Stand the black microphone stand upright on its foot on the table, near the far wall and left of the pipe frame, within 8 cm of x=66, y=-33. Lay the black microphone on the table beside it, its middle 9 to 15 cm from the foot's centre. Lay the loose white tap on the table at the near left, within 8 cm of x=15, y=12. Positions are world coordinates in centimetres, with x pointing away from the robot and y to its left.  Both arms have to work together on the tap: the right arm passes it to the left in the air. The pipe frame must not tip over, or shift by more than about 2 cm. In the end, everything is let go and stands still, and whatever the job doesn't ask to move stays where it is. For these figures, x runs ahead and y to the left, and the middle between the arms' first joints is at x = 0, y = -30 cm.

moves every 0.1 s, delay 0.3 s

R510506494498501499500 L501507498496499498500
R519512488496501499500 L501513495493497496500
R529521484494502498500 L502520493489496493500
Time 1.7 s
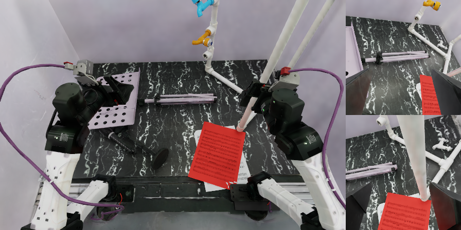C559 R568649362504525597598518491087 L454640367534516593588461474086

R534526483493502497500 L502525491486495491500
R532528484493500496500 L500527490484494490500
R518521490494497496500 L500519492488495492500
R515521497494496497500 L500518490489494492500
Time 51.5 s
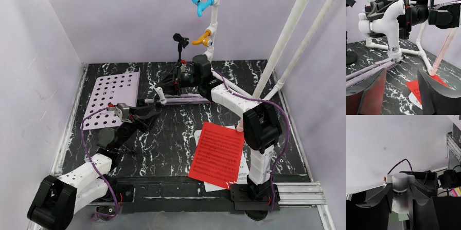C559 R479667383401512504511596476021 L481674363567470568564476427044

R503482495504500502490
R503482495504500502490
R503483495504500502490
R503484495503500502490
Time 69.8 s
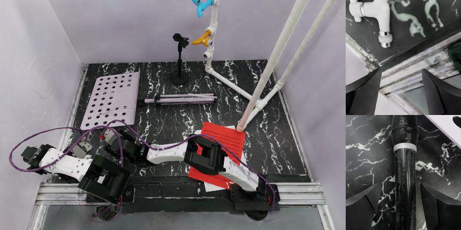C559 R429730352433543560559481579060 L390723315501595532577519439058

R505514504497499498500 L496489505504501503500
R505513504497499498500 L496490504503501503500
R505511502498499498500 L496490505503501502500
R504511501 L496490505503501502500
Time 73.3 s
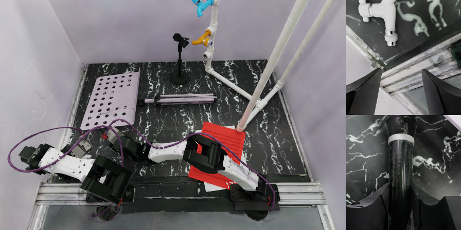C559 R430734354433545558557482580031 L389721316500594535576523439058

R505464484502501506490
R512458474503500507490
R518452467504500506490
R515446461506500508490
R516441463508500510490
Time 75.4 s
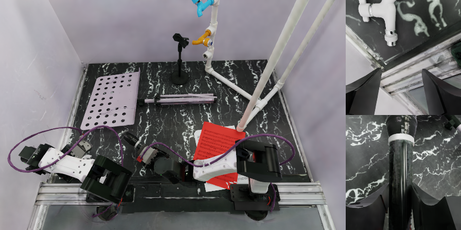C559 R470714334431530566557466575031 L389721316500594535576523439058

R529472519508510505490
R538477524508512502490
R531479522507511503490
R528477527506512503490
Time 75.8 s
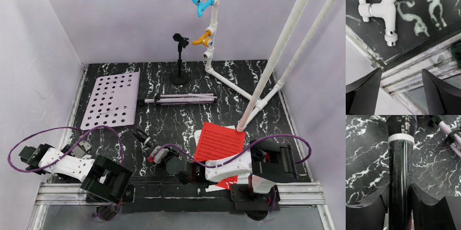C559 R480710335433526570560463571031 L389721316500594535576523439058

R527479530506512502490
R532482536506514500490
R526484528505512500490
R523480529505512501490
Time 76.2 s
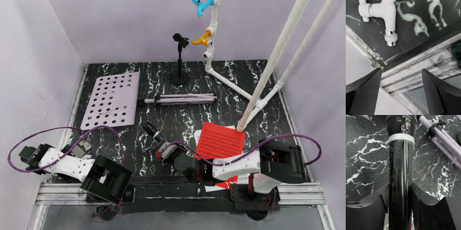C559 R489709341440523576565458564031 L389721316500594535576523439058

R522478530504512502490
R526475538505514502490
R521475530504511502490
R518473530504510502490
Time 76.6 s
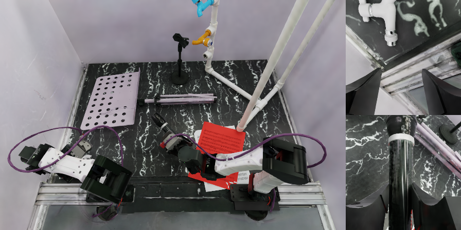C559 R496708351449522583570455555031 L389721316500594535576523439058

R516471532504510502490
R518468539505512502490
R511467532505510503490
R508467532505508503490
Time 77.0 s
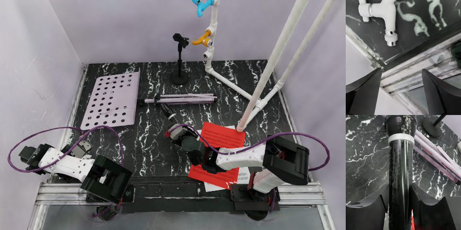C559 R504707360459522589575453546031 L389721316500594535576523439058

R508470534504508502490
R513472541504510501490
R509476533503508501490
R508479532503507500490
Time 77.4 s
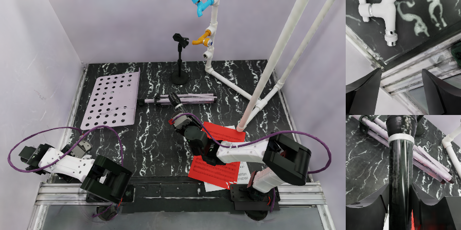C559 R510702371469519593580452536031 L389721316500594535576523439058

R508478533503506500490
R511476541503508501490
R508477533503506501490
R506477534503505501490
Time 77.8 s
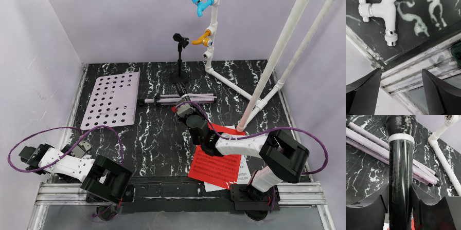C559 R515700381479518596583451527031 L389721316500594535576523439058

R506478535503505501490
R509478543503506501490
R507479535503505501490
R505480535503503501490
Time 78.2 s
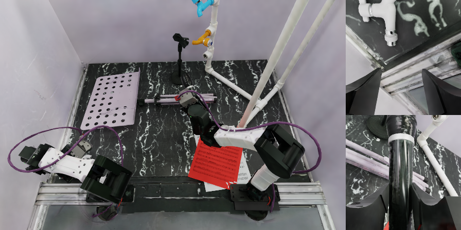C559 R520698392487517598584450520031 L389721316500594535576523439058

R503480536503502501490
R505479545503503502490
R504480536503503502490
R501482536502501502490
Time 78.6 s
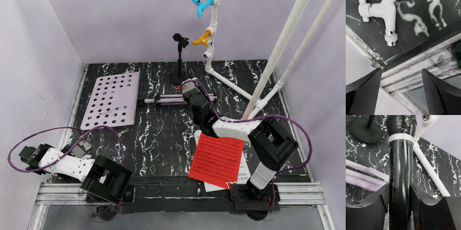C559 R524697402494517598585450514031 L389721316500594535576523439058

R498484538502500502490
R497485546501500502490
R499485537
R496490535500498502490
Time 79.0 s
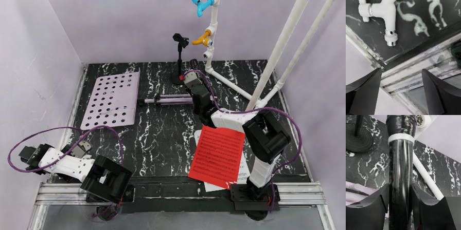C559 R527697414498517598586450510031 L389721316500594535576523439058

R491493536499497504490
R488494544499496505490
R490493535499497505490
R491500531497497507490
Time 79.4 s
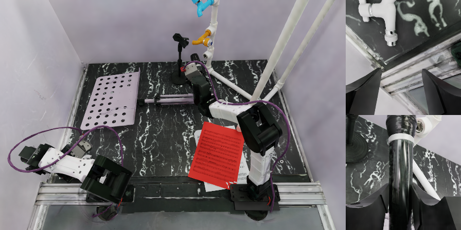C559 R528699425499520598586451511031 L389721316500594535576523439058

R489504531495497509490
R487506538495496511490
R490503530496497510490
R495510524493499511490
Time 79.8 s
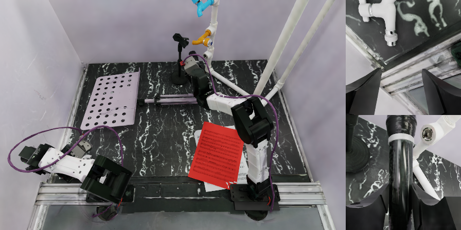C559 R527704435497524597587453515031 L389721316500594535576523439058

R497513522491500512490
R495506522493501513490
R500511519492502513490
R504516515491503513490
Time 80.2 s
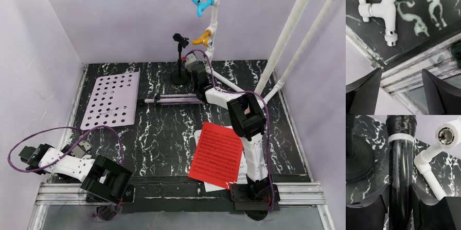C559 R527712444494532595589460520031 L389721316500594535576523439058

R504518511493503510490
R504518509495502507490
R501509505497501504490
R499503507499500503490
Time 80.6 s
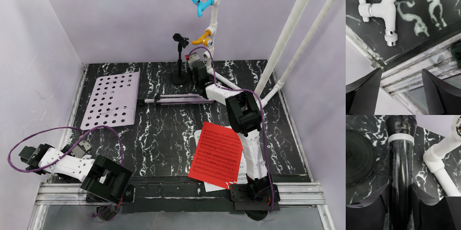C559 R528721449493541591593470521031 L389721316500594535576523439058

R499499508501500503490
R499495509502500503490
R500494510503500503490
R499491511503501503490
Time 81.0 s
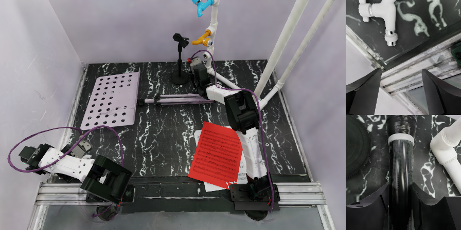C559 R531731448493547588594473522031 L389721316500594535576523439058

R499492510503501503490
R498493510503501503490
R499495509502500503490
R500497509
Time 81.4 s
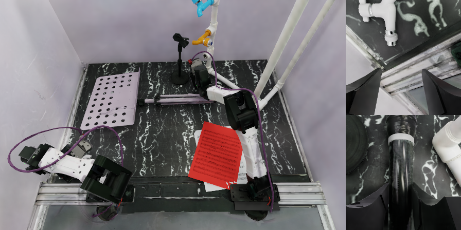C559 R532733449493548587594473523031 L389721316500594535576523439058

R501500508
R501500507
R500499505500501501530
R499499504499501500530
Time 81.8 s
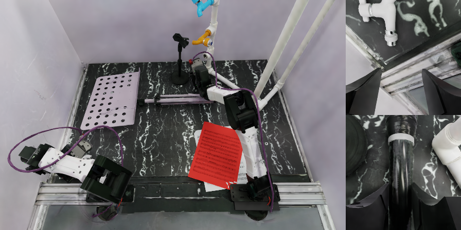C559 R532734450492547588594474522031 L389721316500594535576523439058

R499498503499501500528
R498501501
R497501501
R497501501
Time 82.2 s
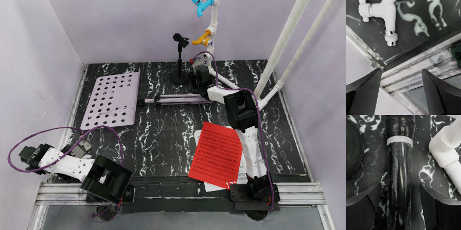C559 R533734451492545589594474521058 L389721316500594535576523439058

R497501501
R497501501
R497501501
R497501500
R498501499
R498501499
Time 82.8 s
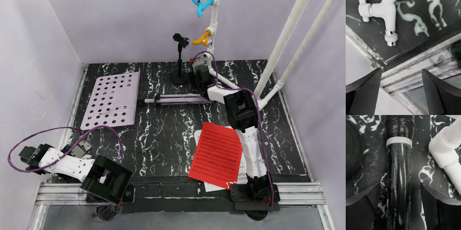C559 R533733452493545589594474521060 L389721316500594535576523439058

R498501498
R498501499
R498501499
R498501499
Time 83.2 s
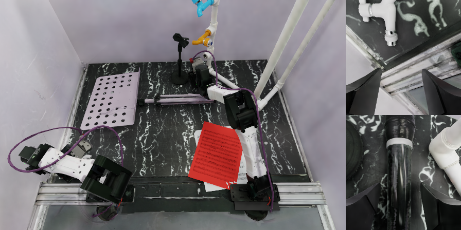C559 R532733452493546588594474521060 L389721316500594535576523439058

R498501498
R498501499
R498501499
R498501499
R498501499
R498501498
R498501499
R498501499
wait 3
R498493494
R498484490
R492470480
R487456470
R478445461
R471433460504500501500
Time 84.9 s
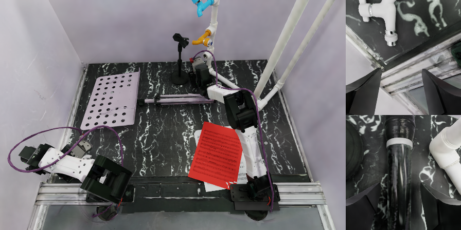C559 R532734452493547588594475521060 L389721316500594535576523439058

R470429462506501502500
R474433461506502501500
R480444464504504501500
R485453466503504500500
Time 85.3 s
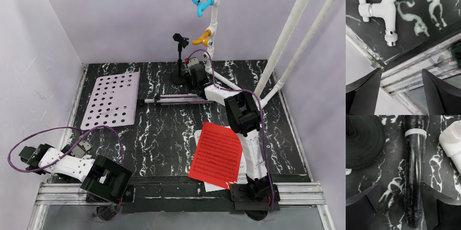C559 R525725442491551586594475525060 L389721316500594535576523439058

R495466477503504500500
R503473486503504500500
R508476494504504500500
R508477496505504501500
